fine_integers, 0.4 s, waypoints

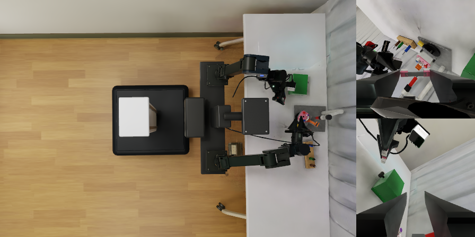R 428 2 187, 10 99 -7, 49 1 87, 29. L 357 103 143, 56 -71 -43, 37 68 -63, 55. Camera -266 -50 1983, 2 2 -100, 100 1 2
42843,239,18722,-6302,-20169,-19330,2863,35728,10264,14323,1335,21818,-10265,5491

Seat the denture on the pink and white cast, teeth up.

39472,3652,19125,-4678,-20043,-18533,2826,36218,9853,17436,3868,18695,-11288,4402
